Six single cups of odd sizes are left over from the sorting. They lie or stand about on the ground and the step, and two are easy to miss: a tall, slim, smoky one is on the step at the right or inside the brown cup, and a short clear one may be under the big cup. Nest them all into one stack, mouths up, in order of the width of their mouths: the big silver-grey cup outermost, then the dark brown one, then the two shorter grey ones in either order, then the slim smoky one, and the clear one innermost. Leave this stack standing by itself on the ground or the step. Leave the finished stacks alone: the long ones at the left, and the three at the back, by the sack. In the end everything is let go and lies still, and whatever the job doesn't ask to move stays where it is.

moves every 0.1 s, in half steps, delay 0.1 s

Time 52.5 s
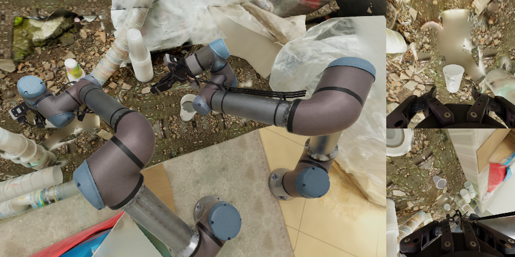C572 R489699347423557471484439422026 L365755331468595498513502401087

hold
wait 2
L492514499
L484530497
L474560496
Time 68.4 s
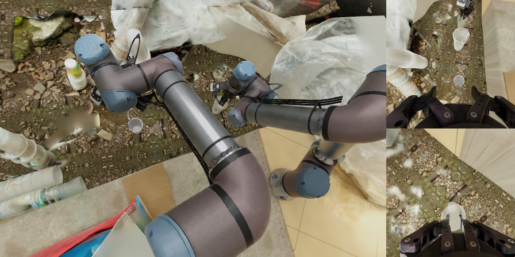C572 R579753361500600500444500417025 L466696338514599508536502407087

R502536500500500500540
R502522500500500500540
R502512498500500500540
R500506498500500500540
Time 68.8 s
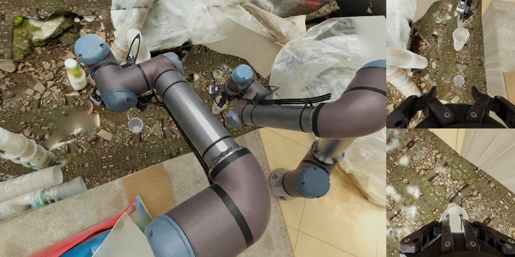C572 R579757361500600500444500417039 L466696338514599508536502407087

R500504498500500500540
R500502498498500500540
R500502498498500500540
R502502498498500500540
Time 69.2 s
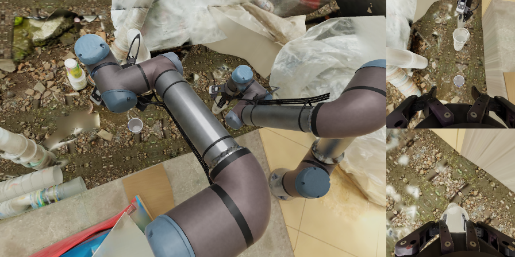C572 R579757362500600500444500417039 L466696338514599508536502407087

R502502496498500500540
R502500496498500500540
R502500496498500498540
R502500496500500498540
R500484496500500498540
R500468496500500498540
R498420496500500500540
R492374499500500500540
R480330498500500502540
R468300493500500502540
